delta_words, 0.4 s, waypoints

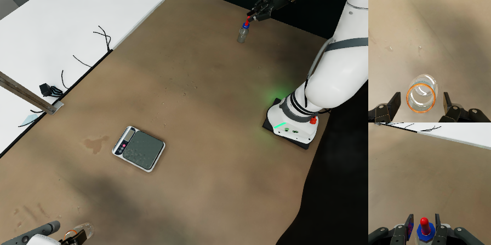R 342 611 841, -76 65 2, 3 0 100, 38. L -370 669 -143, -8 98 19, 92 -1 40, 69. Camera 762, 0 93 38, 100 0 0

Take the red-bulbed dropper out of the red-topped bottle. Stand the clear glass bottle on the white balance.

R left 3 down 5 away 1 tipaway 0 close 38 L left 2 down 6 away 3 tipaway 0 close 61
